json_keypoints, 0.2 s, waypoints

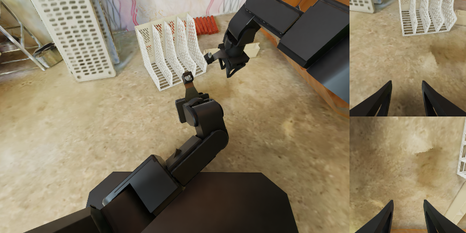R 662 -160 325, 0 -1 -100, 94 34 0, 44. L 519 0 318, 67 24 -70, 34 -94 1, 44. Base. Camera 219 28 771, 48 2 -88, 1 -100 -2
{"right": {"points": [662.0, -159.4, 445.1, 632.0, -171.1, 325.1, 692.3, -149.6, 325.0]}, "left": {"points": [438.5, -29.0, 402.3, 529.7, -30.5, 318.1, 507.7, 29.8, 317.6]}, "base": [0.0, 0.0, 0.000]}

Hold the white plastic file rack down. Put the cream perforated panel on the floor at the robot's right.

{"right": {"points": [661.9, -159.2, 445.0, 632.0, -171.1, 325.1, 692.3, -149.5, 325.0]}, "left": {"points": [438.8, -29.0, 402.6, 530.1, -30.9, 318.2, 507.9, 30.1, 317.8]}, "base": [9.5, 2.3, 0.002]}
